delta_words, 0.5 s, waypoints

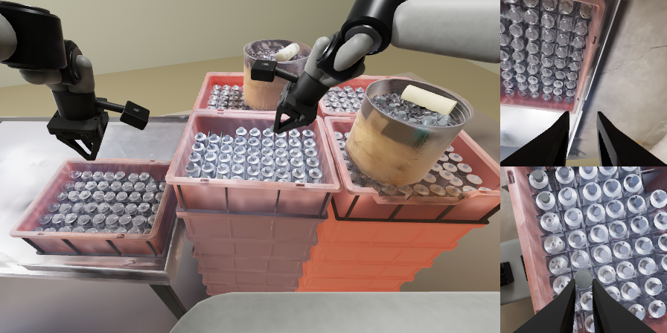R 62 318 431, -43 89 13, 25 -2 97, 14. L -309 322 358, -21 98 -5, 18 -1 -98, 23. Base. Camera 1432, 0 71 70, 100 0 0

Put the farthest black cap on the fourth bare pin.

R left 77 down 56 near 29 ccw 16 close 6 L right 0 tipaway 0 close 1 B500500500
